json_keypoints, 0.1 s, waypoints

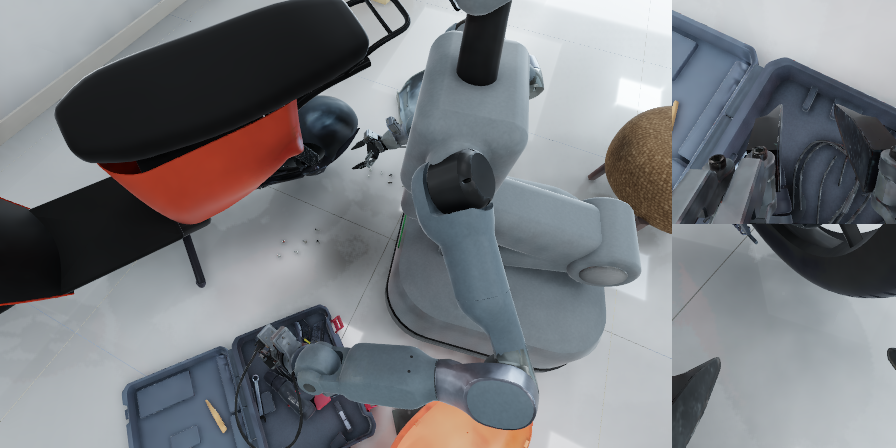R 285 -329 105, 77 23 -60, 27 -96 -2, 101. L 341 456 202, 61 -17 -77, -37 -92 -9, 33. Camera 94 626 1244, 13 -49 -86, -96 -27 1
{"right": {"points": [193.2, -355.9, 176.5, 269.3, -270.1, 106.3, 301.7, -387.1, 103.3]}, "left": {"points": [267.6, 476.5, 294.6, 331.4, 431.4, 199.7, 351.1, 480.3, 204.5]}}

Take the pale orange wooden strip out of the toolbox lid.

{"left": {"points": [278.1, 510.1, 282.3, 340.9, 466.3, 186.3, 360.4, 514.4, 191.2]}}
